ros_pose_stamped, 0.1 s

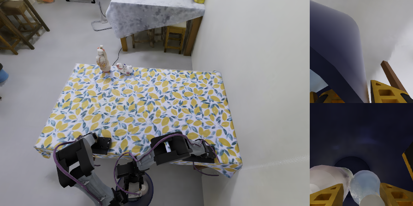R -223 54 -66, -62 10 -78, -13 96 23, 36. L -268 121 -57, -3 9 -100, -45 89 10, 11. Camera -191 -48 842, 51 2 -86, 7 -100 2
right_pose: {position: {x: -0.2234, y: 0.0544, z: -0.0659}, orientation: {x: 0.100, y: -0.938, z: -0.088, w: 0.319}}
right_gripper: {position: 0.0363}
left_pose: {position: {x: -0.2677, y: 0.1213, z: -0.0568}, orientation: {x: 0.231, y: -0.972, z: -0.049, w: 0.001}}
left_gripper: {position: 0.0110}

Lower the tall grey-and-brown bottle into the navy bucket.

right_pose: {position: {x: -0.2009, y: 0.0522, z: -0.0334}, orientation: {x: 0.089, y: -0.948, z: -0.084, w: 0.293}}
right_gripper: {position: 0.0429}
left_pose: {position: {x: -0.2694, y: 0.1194, z: -0.0545}, orientation: {x: 0.233, y: -0.971, z: -0.045, w: 0.005}}
left_gripper: {position: 0.0000}
